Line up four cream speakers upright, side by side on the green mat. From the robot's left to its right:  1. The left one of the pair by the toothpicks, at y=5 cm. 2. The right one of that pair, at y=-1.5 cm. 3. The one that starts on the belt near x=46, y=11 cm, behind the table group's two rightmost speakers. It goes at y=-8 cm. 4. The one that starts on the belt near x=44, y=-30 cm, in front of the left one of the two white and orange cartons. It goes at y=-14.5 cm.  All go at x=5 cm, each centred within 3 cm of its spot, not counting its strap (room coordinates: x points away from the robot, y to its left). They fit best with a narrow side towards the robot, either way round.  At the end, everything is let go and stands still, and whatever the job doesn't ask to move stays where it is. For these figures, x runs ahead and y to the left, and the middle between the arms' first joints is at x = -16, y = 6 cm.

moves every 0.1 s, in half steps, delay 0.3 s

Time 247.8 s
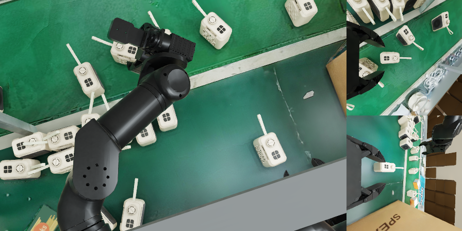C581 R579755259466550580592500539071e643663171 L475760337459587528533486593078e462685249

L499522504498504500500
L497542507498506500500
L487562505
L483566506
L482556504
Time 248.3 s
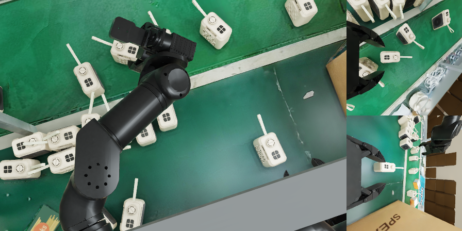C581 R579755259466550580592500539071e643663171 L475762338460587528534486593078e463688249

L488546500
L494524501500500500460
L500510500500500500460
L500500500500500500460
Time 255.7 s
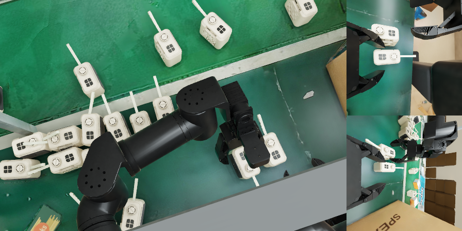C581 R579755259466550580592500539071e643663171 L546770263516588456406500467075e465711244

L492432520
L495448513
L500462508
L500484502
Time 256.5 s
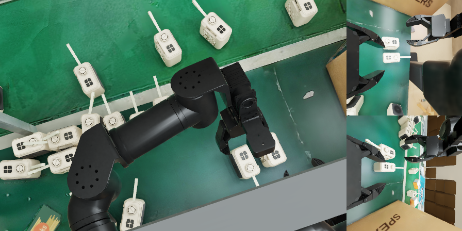C581 R579755259466550580592500539071e643663171 L545751269517589457406501466075e464698248

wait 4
L490504500502502502500e494496499
L461512500507510505500e477482497
L418522500514518509500e453462489
L378526494517524513500e431444481
L349524481515528513500e418430470
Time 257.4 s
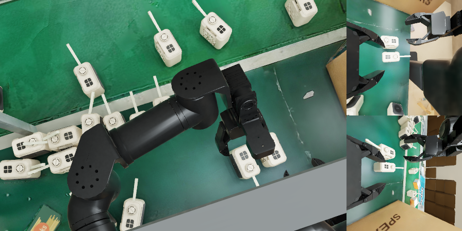C581 R579755259466550580592500539071e643663171 L543752268515589457405500469075e462697247

L331518463509530513500e412422457
L323506440500530512500e413418444
L329492420493528507500e417420433
L346482406490522500500e424426426
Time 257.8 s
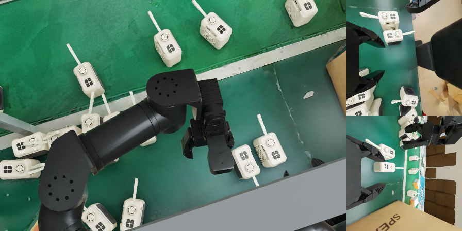C581 R579755259466550580592500539071e643663171 L518757264501593464401496487075e449686242

L374474399487516495500e433438422
L403472403486514493500e449452429
L435476421488510492500e464466444
L464484452493504495500e479480466
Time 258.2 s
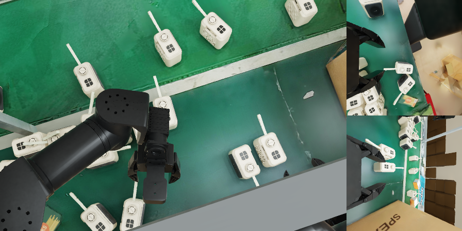C581 R579755259466550580592500539071e643663171 L488756249492592461400494505075e433672231

L486492482e493492485
L498498498
hold
hold
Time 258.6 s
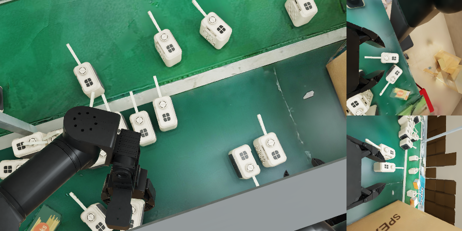C581 R579755259466550580592500539071e643663171 L473751233494588454401499513075e425665220

hold
L502518502500502498500
L506538499500506498500
L506554491
L506562489
L501564485
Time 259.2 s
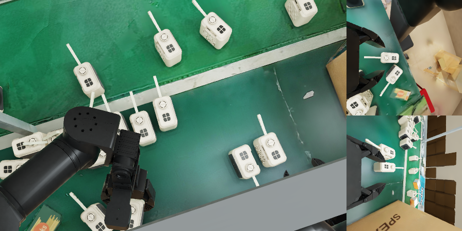C581 R579755259466550580592500539071e643663171 L473754232493588454401500514075e425667220

L499558484
L500534490
L500526492
L499530494
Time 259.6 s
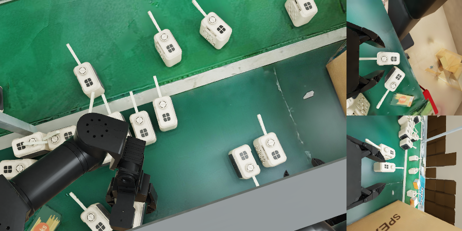C581 R579755259466550580592500539071e643663171 L474766230493588454401500516075e425674222

L499520494500500500460
L500506500500500500460
L500502502502500500460
L500502502502500500460
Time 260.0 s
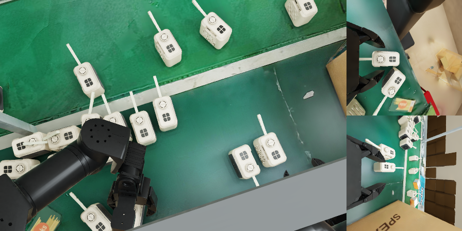C581 R579755259466550580592500539071e643663171 L474772228493588453401500516072e424679222

L500502502500500500460
L500502502500500500460
L501488506
L500476510
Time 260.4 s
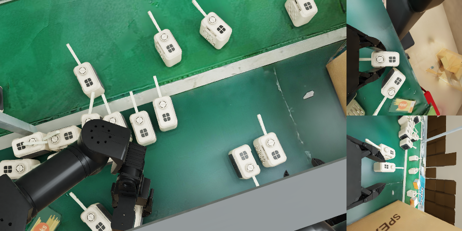C581 R579755259466550580592500539071e643663171 L474772228493588453401501516052e424679222

L499464515
L499460516
L500474512
L499492506
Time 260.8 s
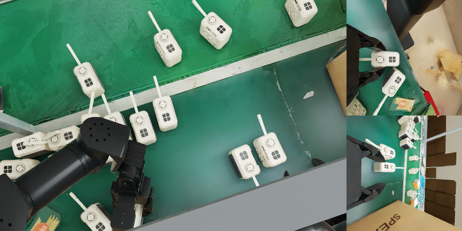C581 R579755259466550580592500539071e643663171 L474769229493588453401501516052e425678222

hold
hold
L514500507500496500490
L527500513500492500490
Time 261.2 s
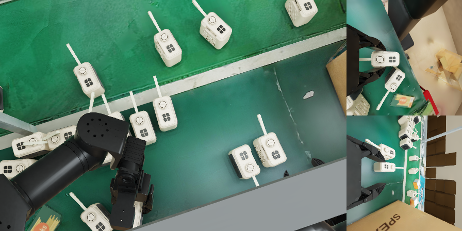C581 R579755259466550580592500539071e643663171 L474765230493588453401501516052e425674223

L549500523500486500490
L565500530500482500490
L581500537502478500490
L592500541502474500490
L596498542500474500490
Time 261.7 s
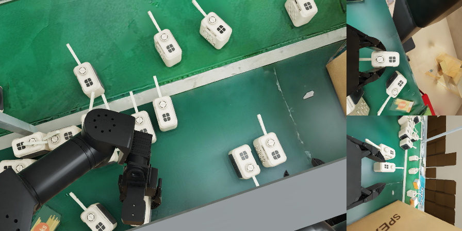C581 R579755259466550580592500539071e643663171 L482765234496588453400500508052e428674226

L596500542500474500490
L597500544500474500490
L597500544500474500490
L595500544502474498490
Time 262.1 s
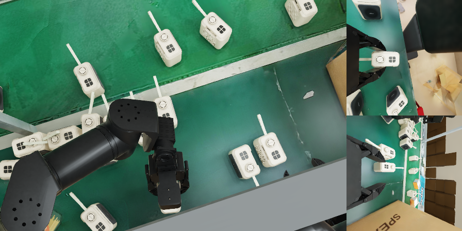C581 R579755259466550580592500539071e643663171 L501765242505588453401500489052e437674234

L594500542502474498490e538526525
L574514534500480500490e531538522
L562526522500486498490
L533532512500492498490
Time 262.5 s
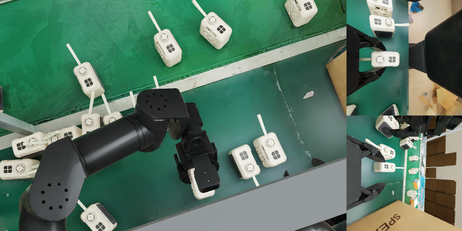C581 R579755259466550580592500539071e643663171 L520765252514589456405500469052e446676241

L515528505
L502522502e496540499
L502512500e491540496
L506502499498498498514
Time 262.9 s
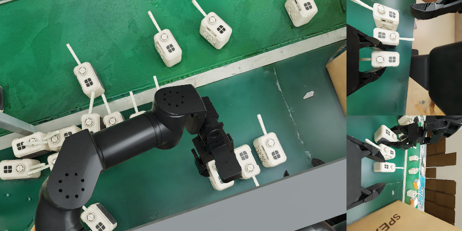C581 R579755259466550580592500539071e643663171 L530770256519588457408500461052e451682244

L506500499500500500505
hold
Le491522494
L498488502e486520493
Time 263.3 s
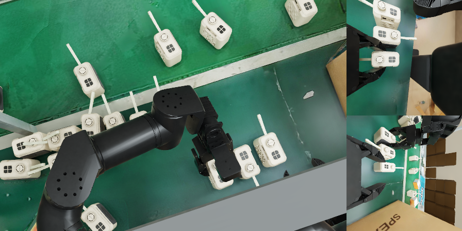C581 R579755259466550580592500539071e643663171 L531772256518588457408500461055e450687244

L501476504
L496452513
L491436518
L492430522
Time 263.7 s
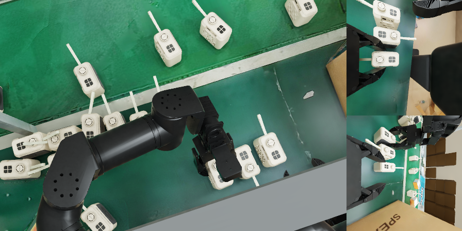C581 R579755259466550580592500539071e643663171 L531771256518588457408500461057e449689243

L492430520e489482494
L493446518502500500521e491490494
L498462513500498498521
L499482506500498500517
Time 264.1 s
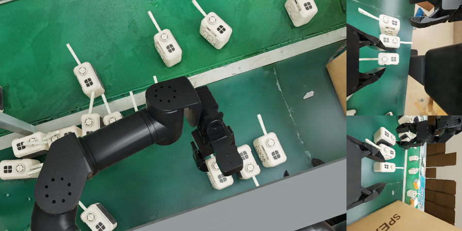C581 R579755259466550580592500539071e643663171 L529758259518588457408499461057e448684243

L499494504502498500507
hold
hold
hold
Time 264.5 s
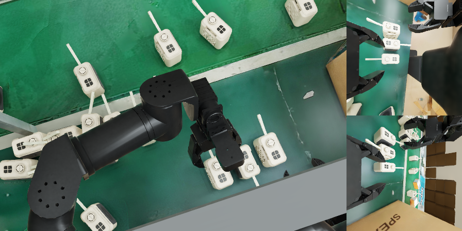C581 R579755259466550580592500539071e643663171 L529752261518588457408500461077e447682242

hold
L485500497
L472500493498498500500
L453502487496496499500
L441504481496496499500
L422506475494492499500
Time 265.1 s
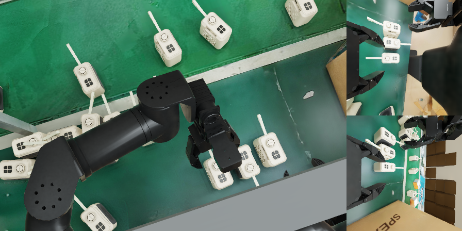C581 R579755259466550580592500539071e643663171 L527751261519588457408500460078e445682241

L411506471494492499500
L402508471494492499500
L400508469494492499500
L398508468492490500500
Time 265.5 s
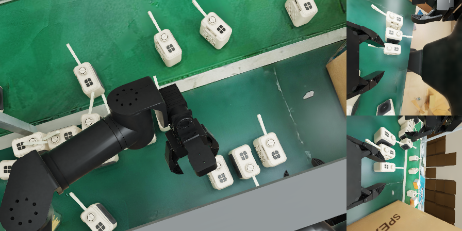C581 R579755259466550580592500539071e643663171 L513752257522587455410500456078e435683233

L400508467492490500500e454490436
L400508469494490499500e461488438
L397506474494490499500
L396508472494490499500
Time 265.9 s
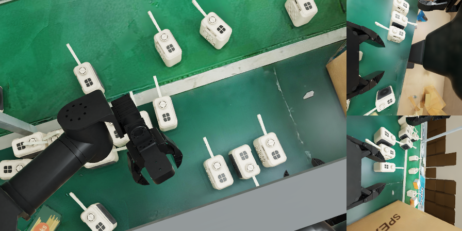C581 R579755259466550580592500539071e643663171 L492753251525584452413498450078e422684219

L400508471493490497500
L400508469491490498500
L398510472493488497500e486492462
L407510474493490497500e490486471
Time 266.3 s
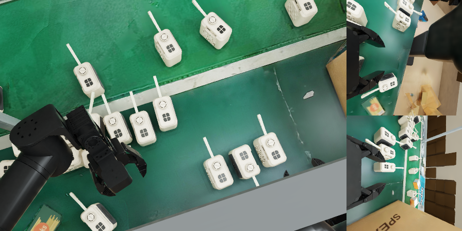C581 R579755259466550580592500539071e643663171 L471754245529582451416497445078e415683207

L409506475494490501500
L427506480496492501500
L442504483496494499500
L461504488e501486506
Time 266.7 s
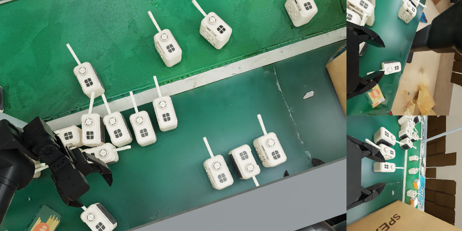C581 R579755259466550580592500539071e643663171 L451756239534579449420496440078e412683199

L474506491498496498500e504478511
L483500497
L494500499
hold
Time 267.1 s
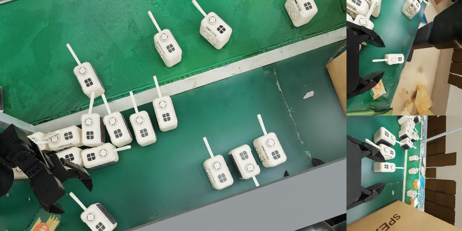C581 R579755259466550580592500539071e643663171 L440757235537577448422495437078e411683197

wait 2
L508512490
L517526482
L523536471
L525540464e498494490
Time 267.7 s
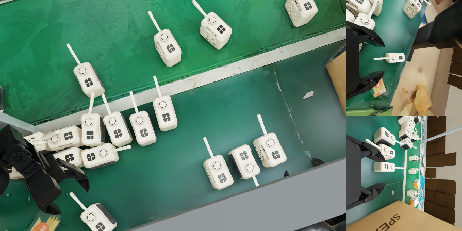C581 R579755259466550580592500539071e643663171 L439757235537577448423495437078e412681198

L527542464e498494492
L524536467
L516522478
L513518481500498500500
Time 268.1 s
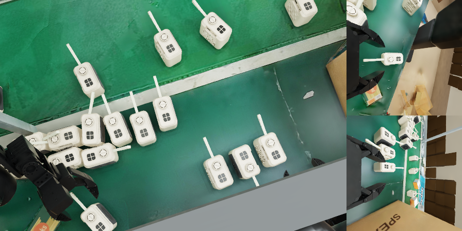C581 R579755259466550580592500539071e643663171 L444765230537578449423495436078e411682195

L513520483
L510512488
L503504495498500500460
L500502498498500500460
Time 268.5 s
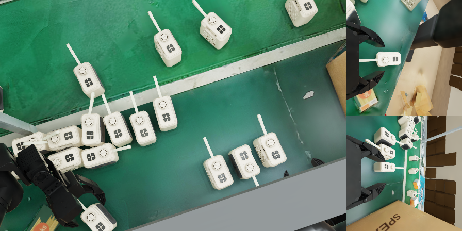C581 R579755259466550580592500539071e643663171 L447770226537578449423495436078e411682194

L500502498500500500460
L500502498500500500460
L500502498500500500460
L500502498500500500460
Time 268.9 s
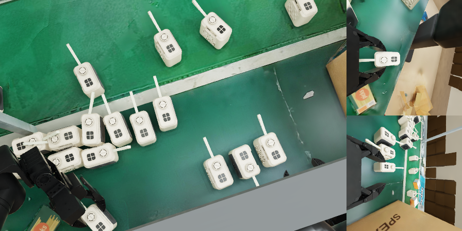C581 R579755259466550580592500539071e643663171 L448771225537578449423495436053e411683193

L500502498500500500460
L498492500
L495480505
L492470510
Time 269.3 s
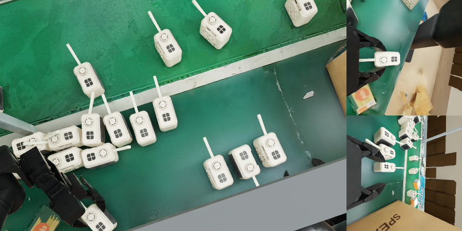C581 R579755259466550580592500539071e643663171 L448771225537578449423495436053e410683193

L490466512
L493478507
L499492504
hold
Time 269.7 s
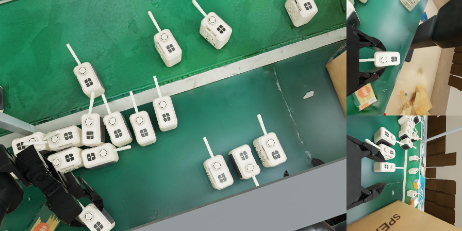C581 R579755259466550580592500539071e643663171 L447767226537578449423494436053e410682192

hold
L516498507500504500490
L533496512
L561496520502510498490
L577496525502514498490
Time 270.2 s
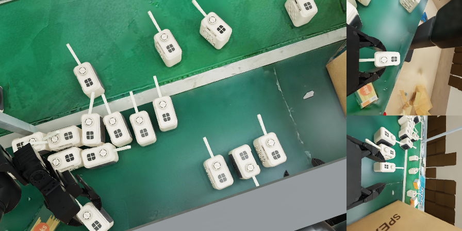C581 R579755259466550580592500539071e643663171 L447765226537578449423494436053e411681193

L594496532502516498490
L605496534502516498490
L611494535501518496490
L611494535501518496490
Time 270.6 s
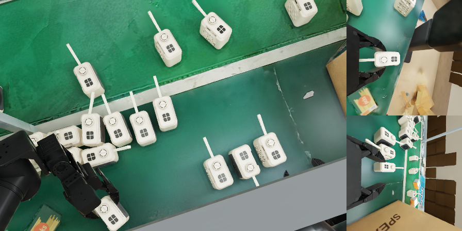C581 R579755259466550580592500539071e643663171 L460765231534578447419495441053e413679201

L609496535500516498490
L609496535500516498490
L608496537501516496490
L608496537501516496490
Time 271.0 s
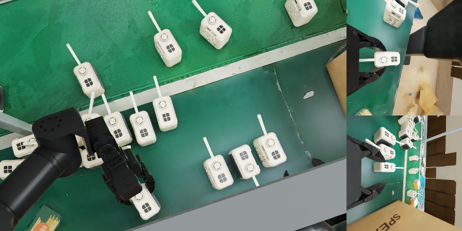C581 R579755259466550580592500539071e643663171 L482764239529578444413497451053e422678218

L592510530502514498490
L575522526502510498490
L542530516
L518532509
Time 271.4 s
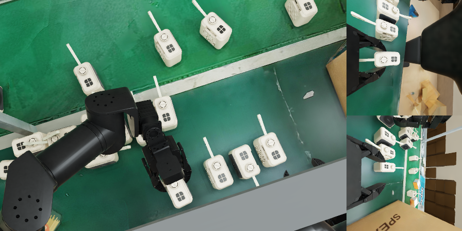C581 R579755259466550580592500539071e643663171 L504764246524578442408499462053e435680233

L505524503
L502514500
L500504500500502500514e495518497
L502500500500502500512e493518495
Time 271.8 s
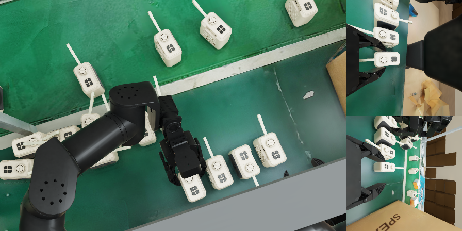C581 R579755259466550580592500539071e643663171 L512769249522578441407500464053e442685239

L502498500500500500510
hold
L497480505
L494462511
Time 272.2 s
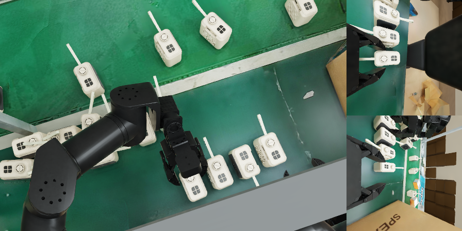C581 R579755259466550580592500539071e643663171 L512770249522578441406500465061e442687239

L495434524
L491414526e488468492
L493424524502500500515e490472492
L496444519502498498515
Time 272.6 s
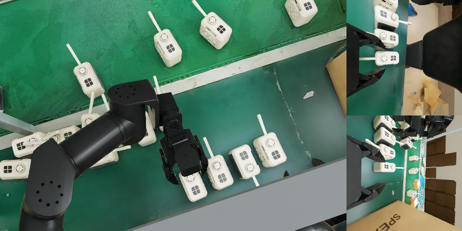C581 R579755259466550580592500539071e643663171 L512767250522578441406500465063e441686239

L498472509500500500512
L499492504500500500505
hold
hold
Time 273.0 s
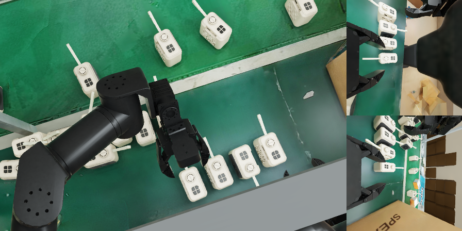C581 R579755259466550580592500539071e643663171 L510752254522578441406500465075e440680237

hold
hold
hold
hold
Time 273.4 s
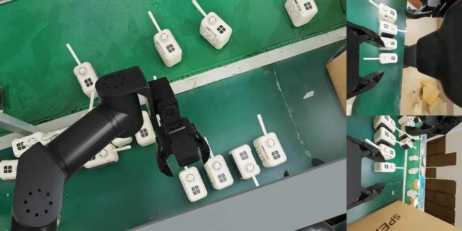C581 R579755259466550580592500539071e643663171 L510751255522578441406500465077e440679237

hold
hold
hold
hold
